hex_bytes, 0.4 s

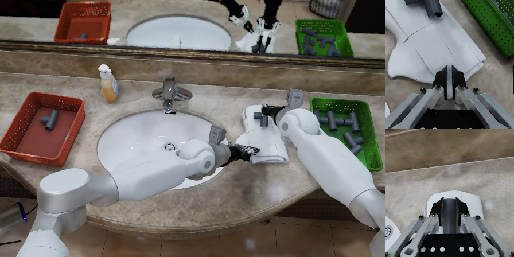R 257 919 706, -9 67 74, 98 20 -7, 23. L 216 964 558, 71 56 43, 68 -41 -60, 8. Camera 1001, 0 83 56, 100 0 0

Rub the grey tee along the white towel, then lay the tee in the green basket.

9C57E6ABF80B7FF7FED898148117FF800800800EBB
